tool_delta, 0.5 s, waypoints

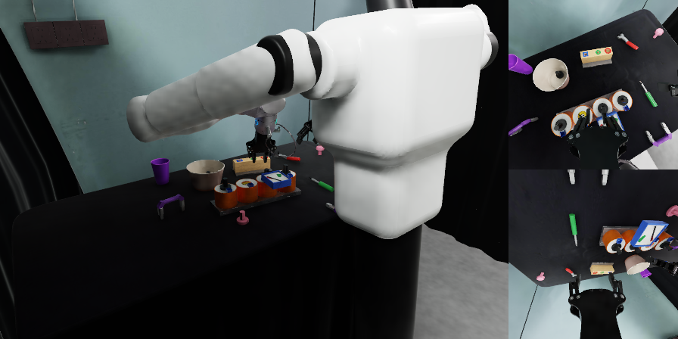R 175 358 1110, -37 88 30, -81 -15 -57, 71. L 12 383 1009, -9 85 51, 99 1 17, 30. Camera 525, 0 39 92, 100 1 0

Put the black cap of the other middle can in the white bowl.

R500500500500500500501 L485525500503497495502
